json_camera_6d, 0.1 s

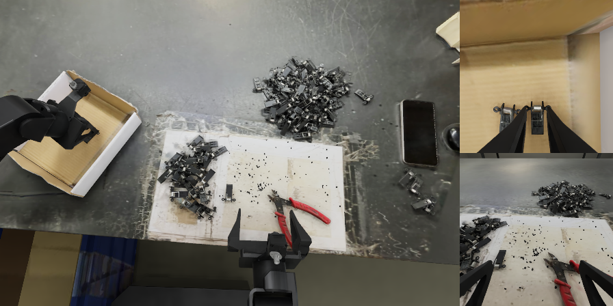R 71 124 504, 3 -78 63, 100 3 -1, 99. L -342 -58 623, 20 3 98, 80 57 -18, 23. Camera 600, -1 -29 -96
{"right": {"position": [0.071, 0.124, 0.504], "rotation": [0.014, -0.627, -0.779, 1.000, 0.030, -0.006], "gripper": 0.099}, "left": {"position": [-0.342, -0.058, 0.623], "rotation": [0.562, -0.822, -0.088, 0.803, 0.568, -0.179], "gripper": 0.023}}

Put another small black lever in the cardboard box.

{"right": {"position": [0.071, 0.124, 0.504], "rotation": [0.014, -0.627, -0.779, 1.000, 0.030, -0.006], "gripper": 0.099}, "left": {"position": [-0.342, -0.063, 0.606], "rotation": [0.568, -0.819, -0.087, 0.800, 0.573, -0.179], "gripper": 0.023}}
